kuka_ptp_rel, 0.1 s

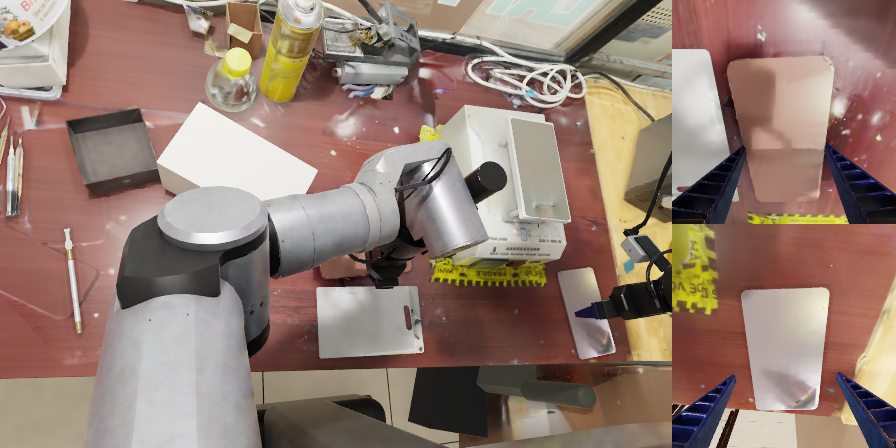R joints -26 -96 70 -101 -86 37 -79, 172 -487 41, 0 0 -100, 8 -100 0, 103. L joints -58 12 -68 -76 49 81 -75, 293 -51 15, 0 0 -100, 100 1 0, 78. Camera 146 211 717, 26 -28 -93, -7 -96 27

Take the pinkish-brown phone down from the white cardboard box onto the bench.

L: PTP_REL {A1 0.03, A2 -0.02, A3 0.04, A4 0.00, A5 -0.07, A6 0.02, A7 0.04}
L: GRIP(67.6)
